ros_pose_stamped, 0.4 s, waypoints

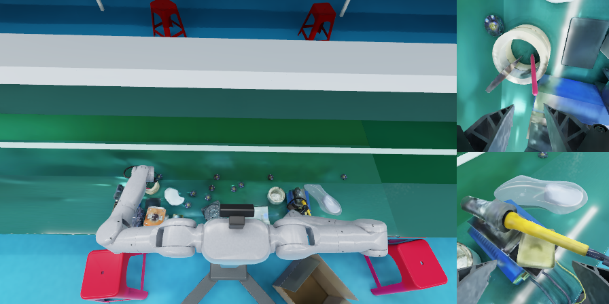R 195 -381 187, 38 -49 -78, -76 -65 4, 71. L 352 520 168, 16 34 -93, -97 -10 -20, 30. Camera -119 41 1436, 48 -2 -88, 0 -100 2
right_pose: {position: {x: 0.1950, y: -0.3810, z: 0.1869}, orientation: {x: 0.862, y: -0.386, z: 0.290, w: 0.154}}
right_gripper: {position: 0.0709}
left_pose: {position: {x: 0.3524, y: 0.5196, z: 0.1677}, orientation: {x: -0.739, y: 0.646, z: 0.051, w: 0.183}}
left_gripper: {position: 0.0298}

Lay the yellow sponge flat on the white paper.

right_pose: {position: {x: 0.1925, y: -0.3774, z: 0.1722}, orientation: {x: 0.828, y: -0.438, z: 0.310, w: 0.164}}
right_gripper: {position: 0.0717}
left_pose: {position: {x: 0.3524, y: 0.5197, z: 0.1677}, orientation: {x: -0.740, y: 0.646, z: 0.051, w: 0.183}}
left_gripper: {position: 0.0301}
